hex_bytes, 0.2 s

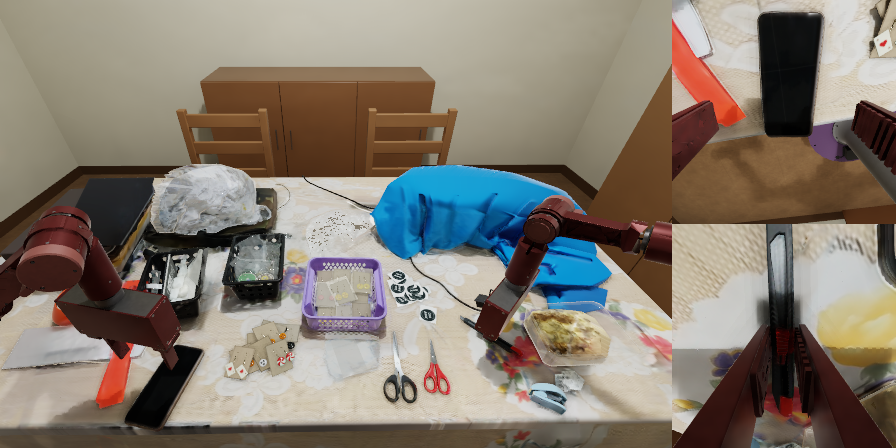R 352 633 430, 0 100 -1, 72 0 70, 14. L -344 543 321, -1 100 0, 98 0 -19, 92. Base. Camera 651, 0 60 80, 100 0 0

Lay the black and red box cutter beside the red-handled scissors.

8137946FE7FF8038CFEB7800800800800800800000800800800
